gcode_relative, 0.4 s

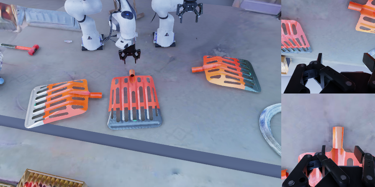R 376 -2 132, 0 0 -100, 0 100 0, 66. L 346 357 391, 46 0 -89, 2 100 1, 88. Camera 1358 -15 1011, -63 5 -78, 8 100 0

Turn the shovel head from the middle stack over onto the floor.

T1 G91 G1 X-0.4 Y1.4 Z-5.5 A0.1 B0.4 C0.0 S66.4
